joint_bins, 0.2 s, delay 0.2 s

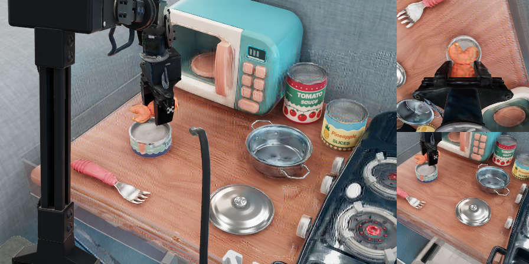R joints 25 20 6 0 62 51, 327 153 66, 0 1 -100, 45 89 1, 36. Camera -168 -289 552, 63 46 -63, 59 -80 0

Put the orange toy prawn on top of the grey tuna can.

129 130 129 128 126 127 0
